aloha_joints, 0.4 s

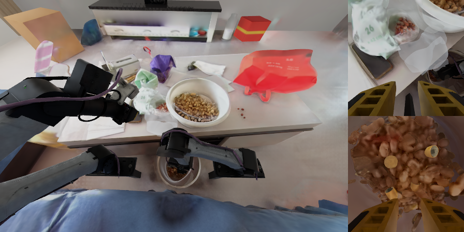R joints 79 170 52 33 0 -2, 47 -48 110, 1 10 -100, 99 -17 0, 27. L joints -32 46 52 -62 1 2, 173 171 623, 47 -31 -83, -57 -82 -1, 27. Camera -81 -5 980, 55 1 -84, 1 -100 -1
[-0.563, 0.797, 0.900, -1.076, 0.019, 0.039, 0.29, 1.377, 2.971, 0.915, 0.579, -0.005, -0.031, 0.29]

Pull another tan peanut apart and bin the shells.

[-0.563, 0.797, 0.900, -1.076, 0.019, 0.039, 0.29, 1.375, 2.640, 0.705, 0.463, -0.008, -0.041, 0.30]
